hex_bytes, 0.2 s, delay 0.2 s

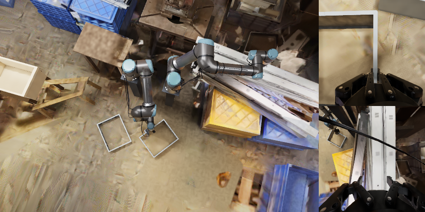R 820 1987 687, 1 100 0, 41 0 91, 82. L -93 2928 255, 0 100 0, -60 0 80, 14. Camera 3012, 0 98 18, 100 0 0

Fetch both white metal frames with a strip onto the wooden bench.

8008008008008008001008B484D6CA7FF7FF8A7FE9
